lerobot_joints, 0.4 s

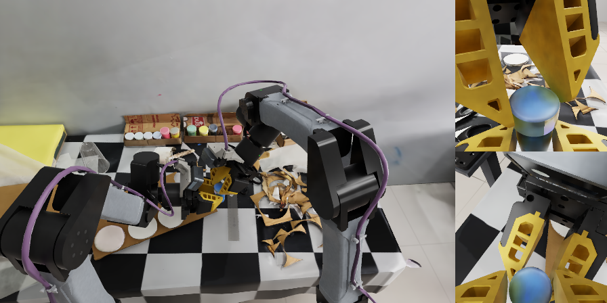R joints 19 114 94 -83 -47 -105, 281 -8 152, -37 64 -67, 88 48 -3, 27. L joints -14 100 33 39 72 25, 280 -1 117, 4 -99 -14, -100 -4 3, 21. Camera -110 2 723, 66 -5 -75, -7 -100 0
{"right_j1.pos": 18.8, "right_j2.pos": 113.7, "right_j3.pos": 94.4, "right_j4.pos": -83.1, "right_j5.pos": -46.8, "right_j6.pos": -104.7, "right_grip.pos": 29, "left_j1.pos": -14.1, "left_j2.pos": 99.6, "left_j3.pos": 32.9, "left_j4.pos": 38.9, "left_j5.pos": 71.8, "left_j6.pos": 25.3, "left_grip.pos": 22}

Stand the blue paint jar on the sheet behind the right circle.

{"right_j1.pos": 18.7, "right_j2.pos": 114.5, "right_j3.pos": 99.4, "right_j4.pos": -88.0, "right_j5.pos": -46.7, "right_j6.pos": -106.6, "right_grip.pos": 17, "left_j1.pos": -14.2, "left_j2.pos": 99.5, "left_j3.pos": 33.0, "left_j4.pos": 38.4, "left_j5.pos": 71.4, "left_j6.pos": 25.5, "left_grip.pos": 10}
